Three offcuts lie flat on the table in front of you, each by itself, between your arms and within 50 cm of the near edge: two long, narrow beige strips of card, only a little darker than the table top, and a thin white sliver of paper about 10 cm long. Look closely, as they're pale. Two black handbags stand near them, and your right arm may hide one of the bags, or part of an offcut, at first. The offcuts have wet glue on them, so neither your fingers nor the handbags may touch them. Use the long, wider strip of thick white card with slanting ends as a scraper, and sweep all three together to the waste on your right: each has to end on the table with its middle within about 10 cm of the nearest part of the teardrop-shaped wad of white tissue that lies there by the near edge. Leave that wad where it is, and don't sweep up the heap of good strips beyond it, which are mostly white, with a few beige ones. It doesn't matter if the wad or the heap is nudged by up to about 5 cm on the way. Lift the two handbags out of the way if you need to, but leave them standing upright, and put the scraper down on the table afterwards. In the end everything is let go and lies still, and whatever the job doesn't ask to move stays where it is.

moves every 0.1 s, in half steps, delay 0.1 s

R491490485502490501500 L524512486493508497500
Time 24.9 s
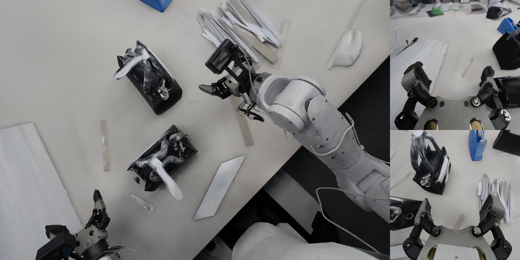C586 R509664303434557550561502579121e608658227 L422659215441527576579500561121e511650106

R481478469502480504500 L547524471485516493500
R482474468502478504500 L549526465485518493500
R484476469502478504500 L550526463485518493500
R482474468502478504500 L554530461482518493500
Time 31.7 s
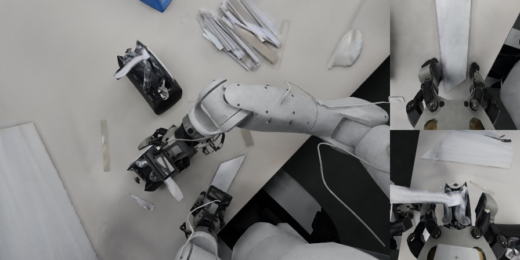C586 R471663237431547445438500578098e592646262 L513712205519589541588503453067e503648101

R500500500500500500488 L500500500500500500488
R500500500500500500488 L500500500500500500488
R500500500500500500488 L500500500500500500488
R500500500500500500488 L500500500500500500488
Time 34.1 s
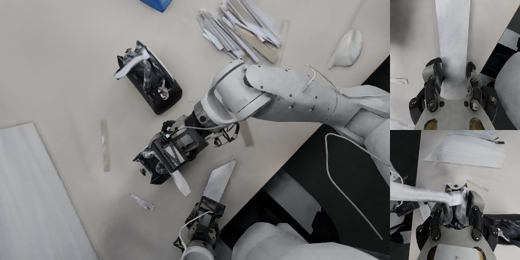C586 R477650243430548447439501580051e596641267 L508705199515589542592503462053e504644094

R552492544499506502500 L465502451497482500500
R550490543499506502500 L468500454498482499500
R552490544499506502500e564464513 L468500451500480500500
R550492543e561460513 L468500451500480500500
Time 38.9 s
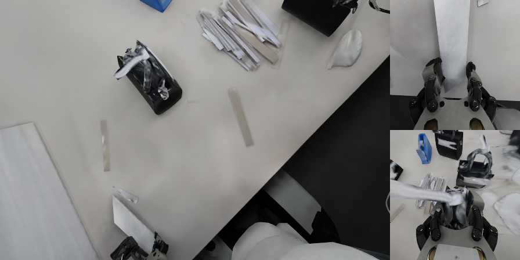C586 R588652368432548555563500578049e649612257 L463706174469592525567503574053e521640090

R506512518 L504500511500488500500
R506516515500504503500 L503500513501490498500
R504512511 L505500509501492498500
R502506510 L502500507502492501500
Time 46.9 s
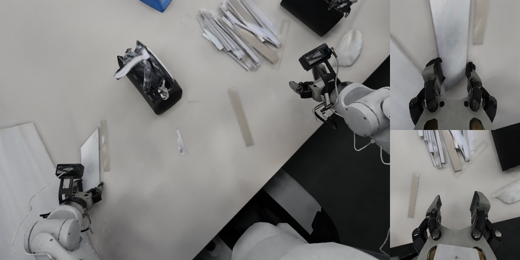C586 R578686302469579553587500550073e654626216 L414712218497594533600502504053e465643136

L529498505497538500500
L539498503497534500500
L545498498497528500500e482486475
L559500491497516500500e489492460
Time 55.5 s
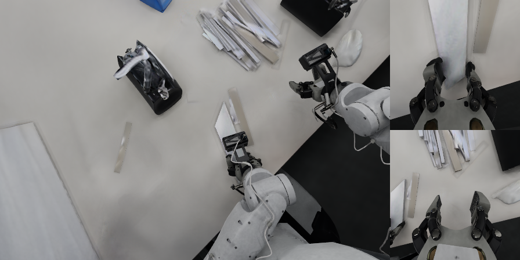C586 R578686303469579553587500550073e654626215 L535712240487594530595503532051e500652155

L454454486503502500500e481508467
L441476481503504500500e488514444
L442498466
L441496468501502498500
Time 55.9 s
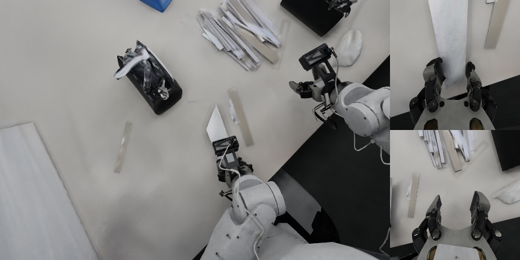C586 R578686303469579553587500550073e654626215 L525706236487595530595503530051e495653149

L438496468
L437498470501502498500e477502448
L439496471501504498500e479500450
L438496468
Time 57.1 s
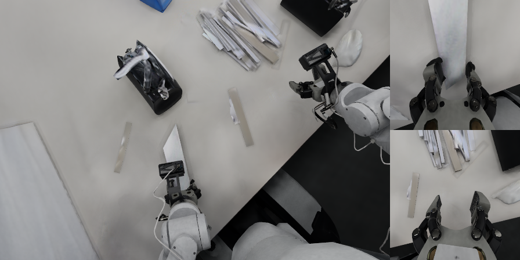C586 R578686303469579553587500550073e654626215 L487706219492595531598502520051e472646124

L427496492502508501500e454468481
L424496493502506501500e453466485
L421496496500508503500
L424498498500508503500
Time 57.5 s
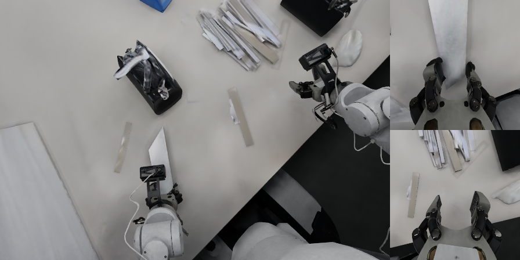C586 R578686303469579553587500550073e654626215 L474706217494595531599502514051e464641120

L423496500500508503500
L425498501502508501500
L421498506502508501500
L424498505500508503500
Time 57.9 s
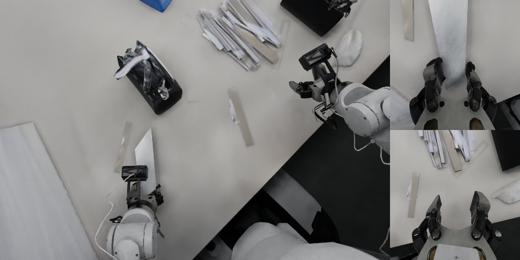C586 R578686303469579553587500550073e654626215 L460706217496595532600502506051e459636119

L423496507500510503500e471476510
L423498507500510500500e472476513
L423498507500510500500
L424498508502510501500
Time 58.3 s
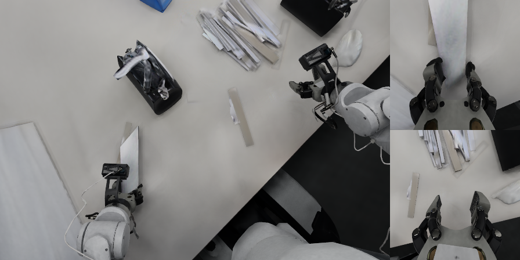C586 R578686303469579553587500550073e654626215 L446706218499595532600502498051e455632121

L421498509500510503500
L425498507500508503500
L432496512502508501500
L440498511500508500500
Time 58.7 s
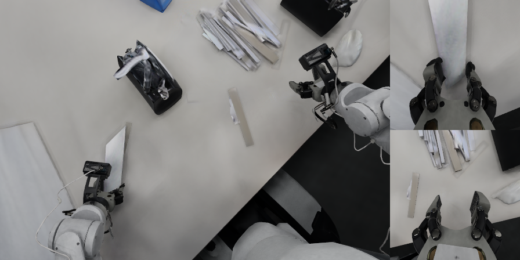C586 R578686303469579553587500550073e654626215 L431707219501595532599503490051e452629125

L447498509500506500500
L458498507500506500500
L471498505
L481506505
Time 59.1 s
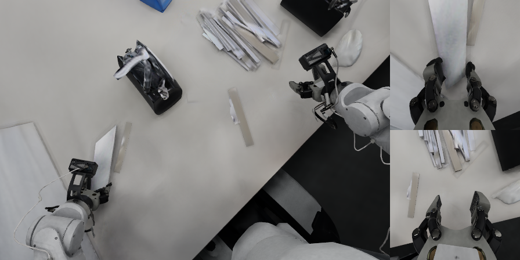C586 R578686303469579553587500550073e654626215 L423707220503595532599502485051e450628129

L489514504
L495516503500502500500
L496514502
L495512503499502502500
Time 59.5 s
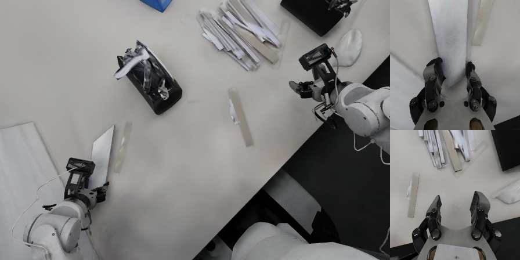C586 R578686303469579553587500550073e654626215 L420709220503595532599502484051e450628131

L495514503
L496512505
L496508502
L499502502
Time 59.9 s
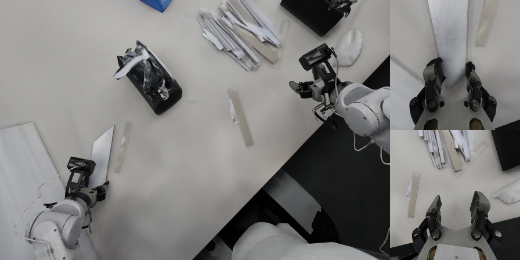C586 R578686303469579553587500550073e654626215 L418712220503595531599503484051e450628133

hold
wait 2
L514500498499502502509
L525500497
L538502494497504500500
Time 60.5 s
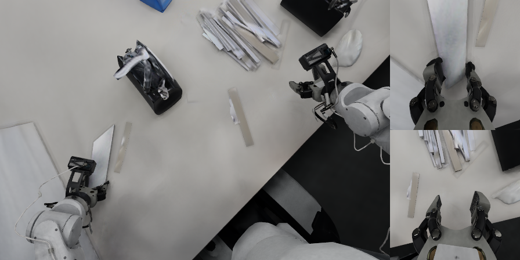C586 R578686302469579553587500550073e654626215 L419712221502595531599503483051e450628133

L542502493
L551502495498504499500
L555502493
L560502492498504499500
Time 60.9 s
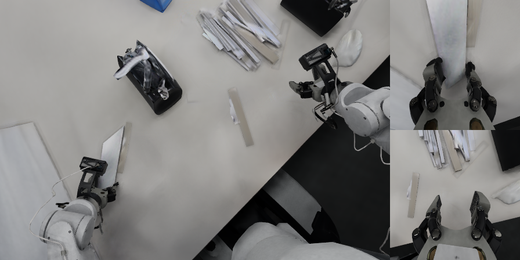C586 R578686302469579553587500550073e654626215 L428712220502596529598504481051e451630130

L564502490
L567502490497502500500
L568502488
L573500489497498497500
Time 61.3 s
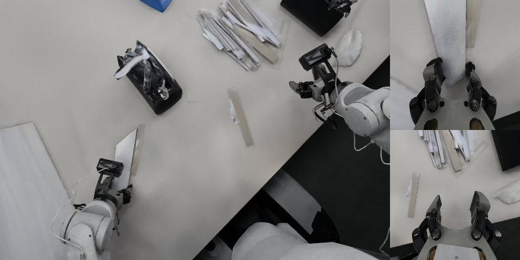C586 R578686302469579553587500550073e654626215 L439712218502596528598504480051e453631126

L574502488497494497500
L576502489498490499500
L577502490498488499500
L580502493498486496500e530528491
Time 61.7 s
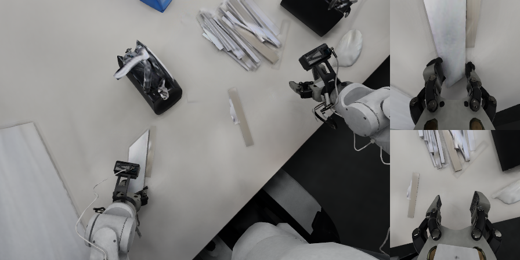C586 R578686302469579553587500550073e654626215 L452712216500597526599504487050e456634123

L581502496500484497500e532528495
L581500498500482497500
L580500500500484497500
L582500504501484496500
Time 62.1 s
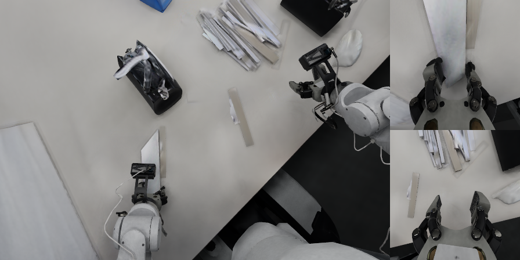C586 R578686302469579553587500550073e654626215 L464712215497597525600504499051e461638122

L580502506498482496500
L581502508498482496500
L581500511500484497500
L578500511500484497500e517514527
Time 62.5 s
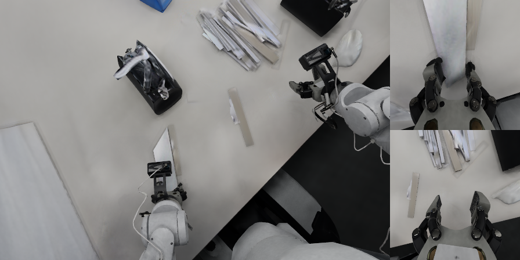C586 R578686302469579553587500550073e654626215 L480712217494597523599503514051e468644125

L578500514501484496500e516512531
L572500519501484498500
L571500521501482498500
L572500522500484497500
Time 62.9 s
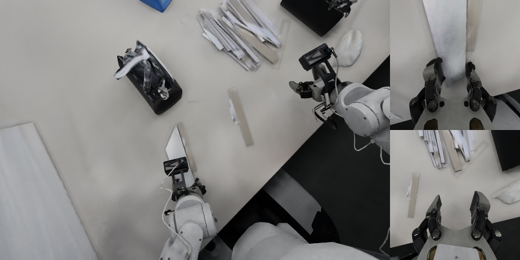C586 R578686302469579553587500550073e654626215 L495712220492597523596502527051e473647132

L571502524498488496500
L570502528500492497500
L567502528498494499500
L567502528
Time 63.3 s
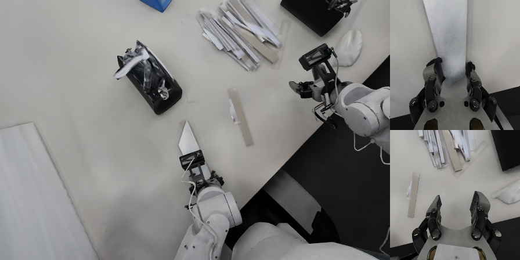C586 R578686302469579553587500550073e654626215 L508712225491597522594500535051e481650140

L565502531
L562500532e559510532
L562500532500504500500e566510527
L544502515
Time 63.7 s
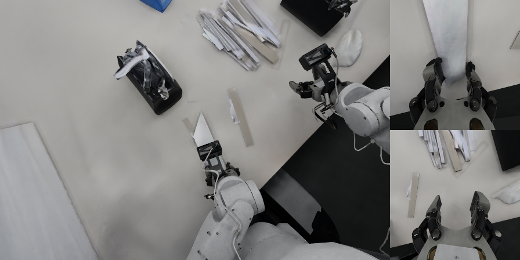C586 R578686302469579553587500550073e654626215 L519712231490597522593501535051e488652148

L536502513500506497500
L535504518498508499500
L542500521498508499500e543502517
L524500512e536504503
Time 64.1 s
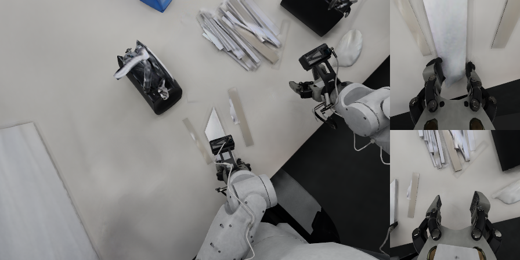C586 R578686302469579553587500550073e654626215 L527712235493597522595500532051e495652152

L523502503500502497500
L519502505498504499500
L521500509
L518500509500504500500
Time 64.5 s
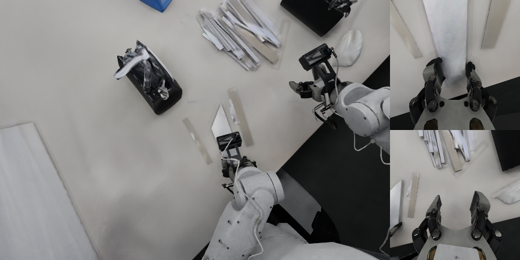C586 R578686302469579553587500550073e654626215 L532712237493597522596500528051e501652153

L514500508e520500501
L512500507500504500500e521502499
Re498500499 L512500502e503500503
L509500502
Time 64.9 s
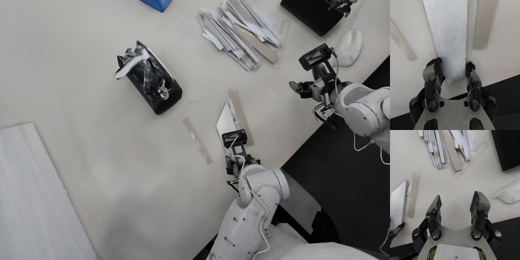C586 R578686302469579553587500550073e654626215 L535712239494597522597500525051e504652155

L508500506500502500500
L506500505
hold
hold
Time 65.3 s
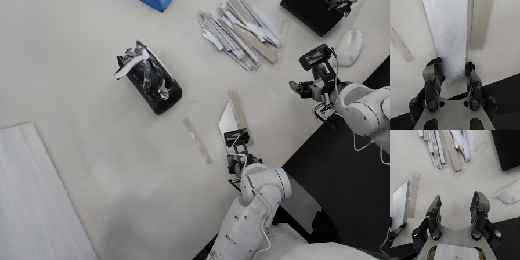C586 R578686303469579553587500550073e654627215 L537712239494597522597500525051e504652156

hold
L496484499500500500504
L493468497
L466470488503496500500
L442484476503494500500e408490493
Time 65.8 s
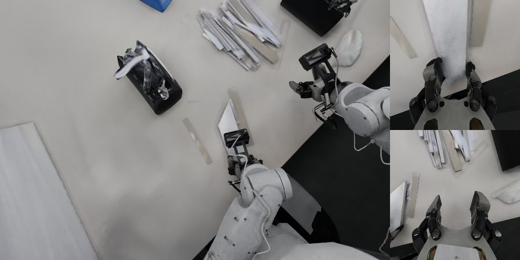C586 R578686303469579553587500550073e654627215 L536709238495598521597499525051e501651156

L439494477502494504500
L446494477502494504500
L444494470502494501500
L444498473502494501500
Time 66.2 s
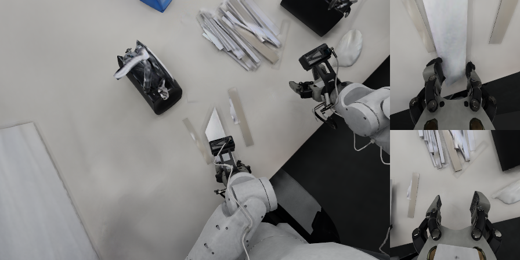C586 R578686303469579553587500550073e654627215 L525708233493597522596500530051e487650153

L447496473501492498500
L443496469501492498500
L447498470500492500500e489506450
L454498474500492500500e498506455
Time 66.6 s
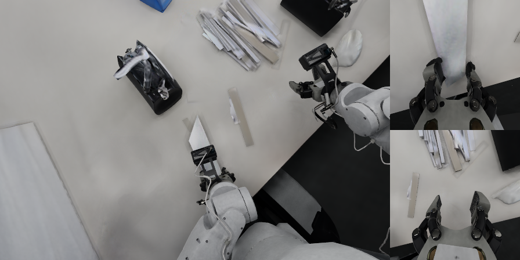C586 R578686303469579553587500550073e654627215 L513708227491597522594501534051e480649145

L462500474500494497500
L462502477500494500500
L468500482
L479498488501496498500
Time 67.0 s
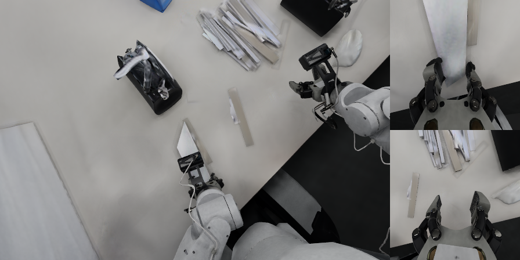C586 R578686303469579553587500550073e654627215 L506708223491597521593501537051e478650139

L488506493e512506482
L497512497e518508487
L501516496
L498516499
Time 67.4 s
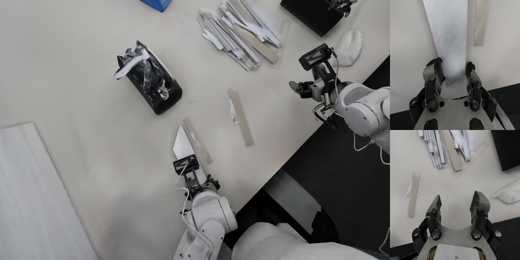C586 R578686303469579553587500550073e654627215 L503709222491597522592500539051e479650135

L498516499
L500512497
L500506497500498500516
L500502497500498500516
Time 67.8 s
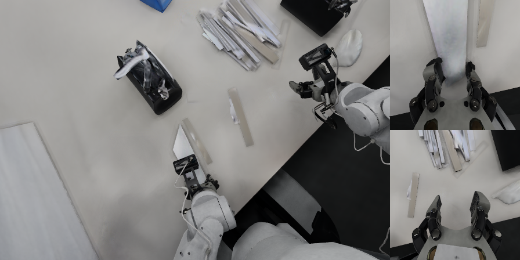C586 R578686303469579553587500550073e654627215 L503712222491597522592500539051e480651135

L498502499500498500511
L500500500
hold
hold
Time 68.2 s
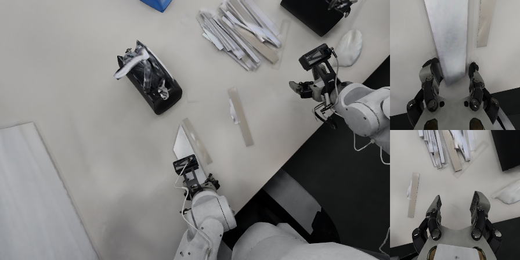C586 R578686303469579553587500550073e654627215 L503712221491597522592500539065e480651134

hold
L498500499509496505500
L497498500518492512500
L501500496520492513500e544514451
L505500494521492512500e558514447
L509502492512494504500
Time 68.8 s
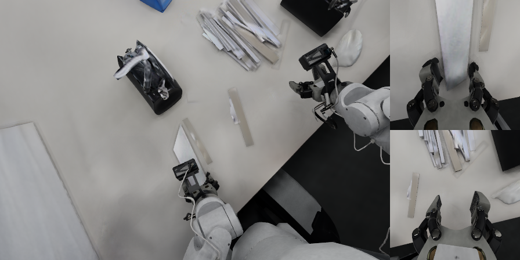C586 R578686303469579553587500550073e654627215 L501712222480592533590503544065e485652129

L508502493
hold
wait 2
L500498500500500500495
L500498500500500500495
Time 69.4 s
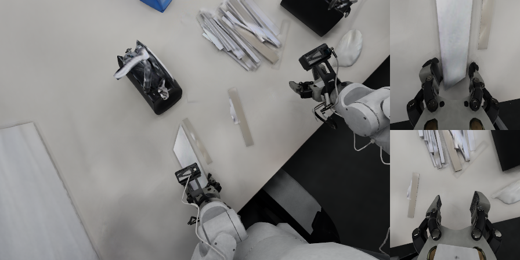C586 R578686303469579553587500550073e654627215 L502712221479591536589503546065e489653125

L500500500500500500495
L500500500500500500495
L500500500500500500495
L500500500500500500495
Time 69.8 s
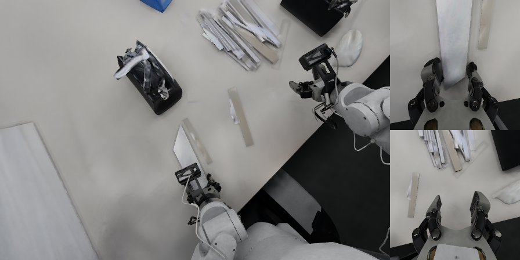C586 R578686303469579553587500550073e654627215 L502712221479591536589503546058e489653125

L500500500500500500495
L500500500500500500495
L500500500500500500495
L500500500500500500495
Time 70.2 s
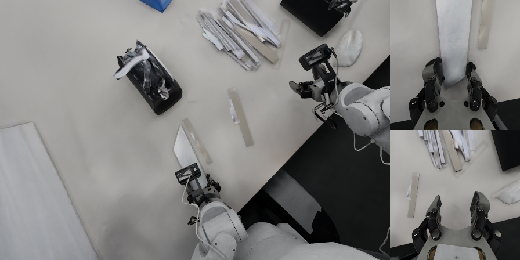C586 R578686303469579553587500550073e654627215 L502712221479591536589503546053e489653125

L500500500500500500495
L511500506498502499509
L521500512494504498500
L535500518494506498500e542510521
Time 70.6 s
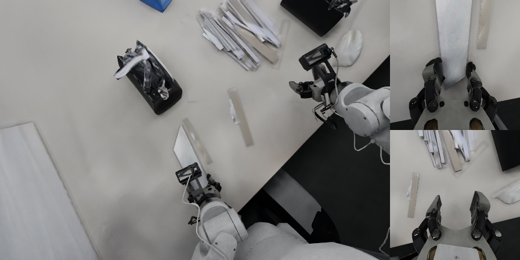C586 R578686303469579553587500550073e654627215 L503712222480592535589502546053e490653126

L539502521497506497500e556512520
L552506519495502493500
Re498500499 L530504511495500496500e520504523
L533502516496502499500e526504526
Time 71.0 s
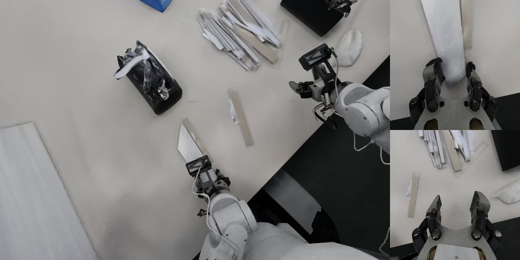C586 R578686302469579553587500550073e654627215 L511712226482593533590502543053e497655130

Re500500500 L521502512e508502522
Re500500500 L518500507e487498516
L520502511497502497500
Re500500500 L518502509e491498524
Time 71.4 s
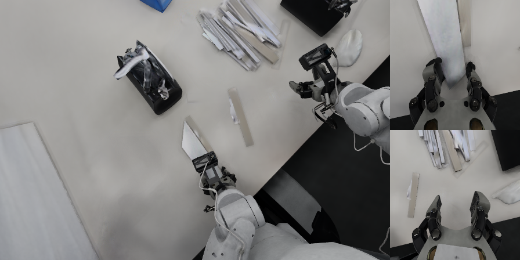C586 R578686302469579553587500550073e653627215 L515712228483593532590502543053e498655134

Re500500500 L513502506e482496519
L520502511497502500500
Re500500500 L518502509e496498525
L532502515496506499500
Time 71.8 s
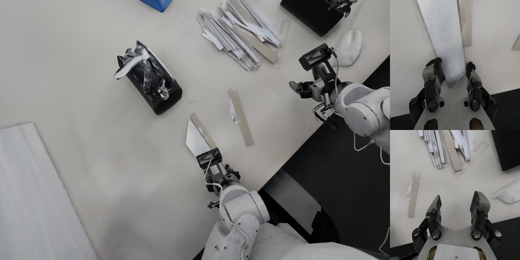C586 R578686302469579553587500550073e653627215 L519712230484594530591502542053e496655139

L538502520496508499500
L548502523494510498500
Re500500500 L528502513496506499500e503496528
L526502513496508499500
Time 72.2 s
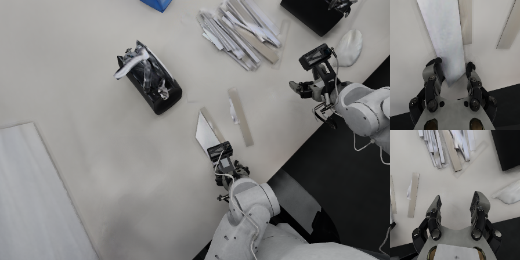C586 R578686302469579553587500550073e653627215 L525712233487595528593502538053e499654145

L515502510497506500500
L524502512498506499500
L527502511496508499500
L530502511496508499500
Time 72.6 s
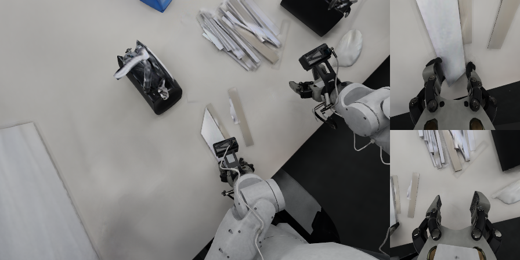C586 R578686302469579553587500550073e653627215 L530712236488596527594502534053e500653149

L516502505
L512502504498504499500
L513502506
L516502505497504500500
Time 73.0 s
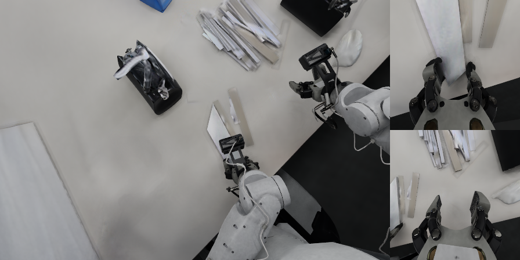C586 R578686302469579553587500550073e653627215 L534712237490596526595502531053e501653152

Re500500500 L510502503e496496515
L510502503497504500500
L511502506
L513502506498504499500
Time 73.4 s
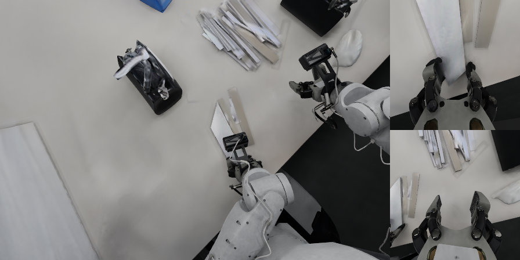C586 R578686302469579553587500550073e653627215 L536712238490596525596502529053e502652155

L510502503
L504502501
hold
hold
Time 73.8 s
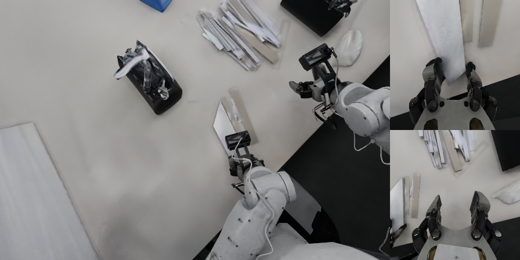C586 R578686302469579553587500550073e653627215 L537712239491596525596501528053e503652156

hold
L501500498499500502517
L501500498500500500517
L499498502500500500512
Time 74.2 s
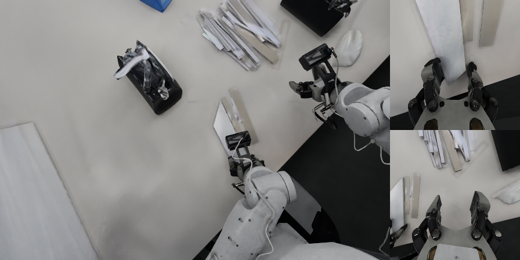C586 R578686302469579553587500550073e653627215 L538712238491597524596502528058e503652156

hold
hold
hold
hold
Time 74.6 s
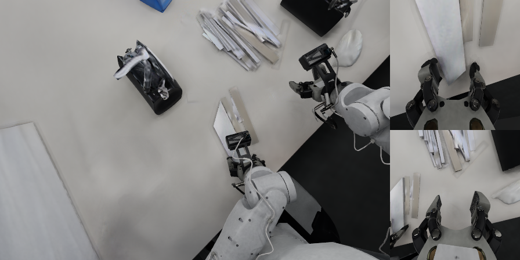C586 R578686302469579553587500550073e653627215 L538712238491597524596502528069e503652156

R482510478498502499500 L492482501
R464518456494502498500 L484464500503502500500
R458518451493498499500 L482462503506502499500
R461514456496500499500 L462468500509502502500e465502480
R460518450494502498500 L443470495515504504500
